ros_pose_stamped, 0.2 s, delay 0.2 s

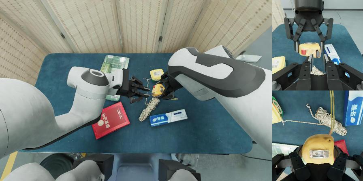R 442 -90 182, -4 50 -86, -100 -8 0, 64. L 409 -21 217, 7 -86 -50, -100 -9 0, 23. Camera 188 3 766, 38 4 -92, 9 -100 -1
right_pose: {position: {x: 0.4417, y: -0.0899, z: 0.1822}, orientation: {x: -0.709, y: 0.655, z: 0.193, w: 0.177}}
right_gripper: {position: 0.0636}
left_pose: {position: {x: 0.4088, y: -0.0212, z: 0.2174}, orientation: {x: 0.638, y: -0.584, z: 0.369, w: 0.340}}
left_gripper: {position: 0.0228}

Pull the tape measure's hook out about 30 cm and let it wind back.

right_pose: {position: {x: 0.4407, y: -0.0903, z: 0.1811}, orientation: {x: -0.708, y: 0.656, z: 0.194, w: 0.177}}
right_gripper: {position: 0.0237}
left_pose: {position: {x: 0.4090, y: -0.0298, z: 0.2188}, orientation: {x: 0.638, y: -0.582, z: 0.370, w: 0.341}}
left_gripper: {position: 0.0229}
